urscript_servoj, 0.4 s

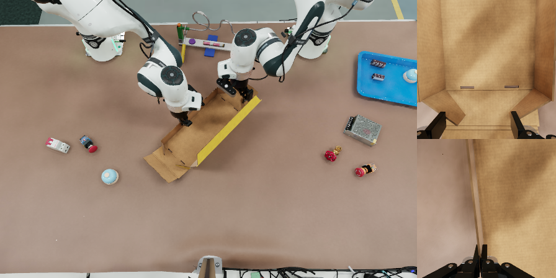R joints 22 29 23 -116 -20 142 -74, 423 -104 46, 0 0 -100, 74 67 0, 4. L joints -28 13 -24 -139 17 152 -22, 302 138 63, 3 0 -100, -69 -72 -2, 85. Camera 875 20 1044, -35 -1 -94, 0 100 -1
servoj([0.3838, 0.5148, 0.3951, -2.0199, -0.3415, 2.4730, -1.2903]) # right
rq_move(244) # right
servoj([-0.4847, 0.2318, -0.4260, -2.4301, 0.2916, 2.6448, -0.3818]) # left
rq_move(13) # left

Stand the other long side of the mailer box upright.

servoj([0.3982, 0.5433, 0.3753, -2.0180, -0.3532, 2.4999, -1.2486]) # right
rq_move(254) # right
servoj([-0.4813, 0.2620, -0.4333, -2.4083, 0.2739, 2.6338, -0.3661]) # left
